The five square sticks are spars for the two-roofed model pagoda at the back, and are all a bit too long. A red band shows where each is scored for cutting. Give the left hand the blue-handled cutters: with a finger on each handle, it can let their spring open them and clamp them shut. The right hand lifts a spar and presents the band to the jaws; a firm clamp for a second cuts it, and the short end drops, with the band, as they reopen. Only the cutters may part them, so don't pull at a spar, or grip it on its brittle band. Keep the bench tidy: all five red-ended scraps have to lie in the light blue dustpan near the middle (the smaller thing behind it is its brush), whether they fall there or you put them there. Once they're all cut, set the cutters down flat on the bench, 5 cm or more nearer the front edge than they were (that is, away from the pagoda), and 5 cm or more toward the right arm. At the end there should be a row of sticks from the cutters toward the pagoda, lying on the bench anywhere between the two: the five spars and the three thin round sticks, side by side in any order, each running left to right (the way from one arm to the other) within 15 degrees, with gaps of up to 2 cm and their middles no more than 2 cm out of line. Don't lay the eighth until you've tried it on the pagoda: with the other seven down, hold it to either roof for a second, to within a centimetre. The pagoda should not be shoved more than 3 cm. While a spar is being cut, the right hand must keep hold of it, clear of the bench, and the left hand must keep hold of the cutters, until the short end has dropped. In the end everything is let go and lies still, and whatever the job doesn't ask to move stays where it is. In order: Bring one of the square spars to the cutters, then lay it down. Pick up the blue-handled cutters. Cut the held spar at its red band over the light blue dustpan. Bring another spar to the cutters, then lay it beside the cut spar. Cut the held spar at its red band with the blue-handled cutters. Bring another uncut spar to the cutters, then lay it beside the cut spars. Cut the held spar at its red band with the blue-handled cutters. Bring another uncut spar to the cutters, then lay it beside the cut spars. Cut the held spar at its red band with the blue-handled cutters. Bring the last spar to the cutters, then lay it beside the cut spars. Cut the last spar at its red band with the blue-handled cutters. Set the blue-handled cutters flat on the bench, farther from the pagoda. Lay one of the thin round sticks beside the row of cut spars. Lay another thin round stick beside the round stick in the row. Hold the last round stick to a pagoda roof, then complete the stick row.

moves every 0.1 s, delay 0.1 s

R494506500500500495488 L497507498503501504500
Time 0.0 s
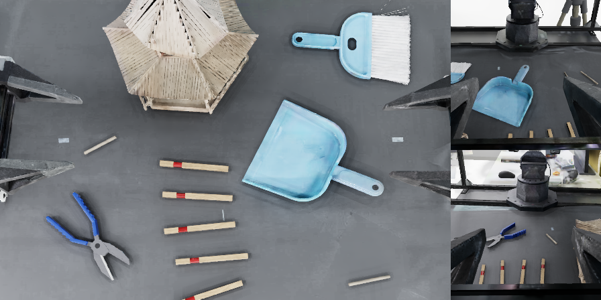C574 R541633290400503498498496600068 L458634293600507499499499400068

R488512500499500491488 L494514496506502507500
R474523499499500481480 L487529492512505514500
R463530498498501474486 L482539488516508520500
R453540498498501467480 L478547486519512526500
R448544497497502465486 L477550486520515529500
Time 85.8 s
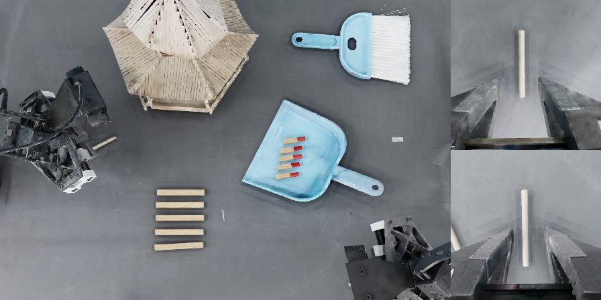C574 R552704256470595495481500598024 L444702308532593518550500413027

R501504497
R501505497
R500500500
R500500500
R500499500
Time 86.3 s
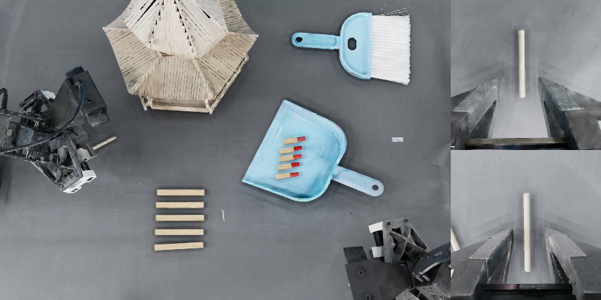C574 R552704256469595494481500598024 L444702308531593518550500413027

hold
R500498500
R499497499
R499497499
R498497499
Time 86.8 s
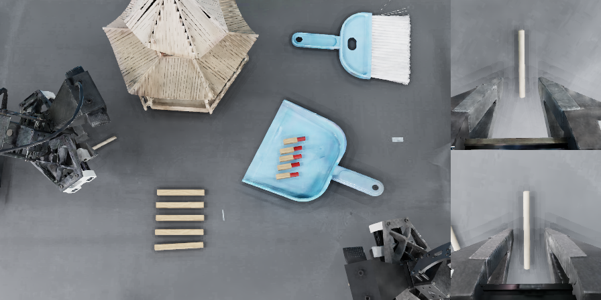C574 R552704256471595494481500598024 L444702308531593518550500413027

R498497499
R498497499
R498497499
R498497499
R497497498499501502477
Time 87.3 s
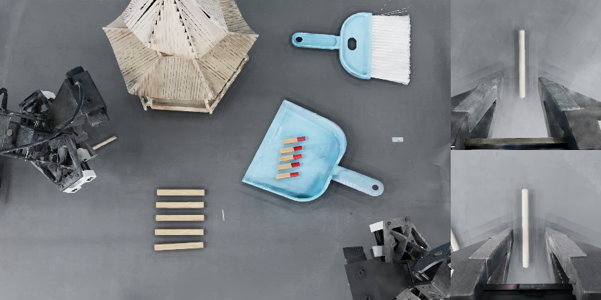C574 R552704256471596495481499598024 L444702308531593518550500413027

R498498499499501501477
R498499498499500501489
hold
hold
hold
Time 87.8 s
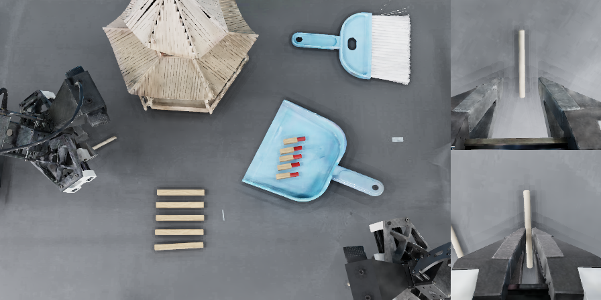C574 R552704256470595494481500598003 L444702308531593518550500413027

R499490500
R500482500501500501498
R485470502501503499498
R470463504502506497498
R448474507502510497498
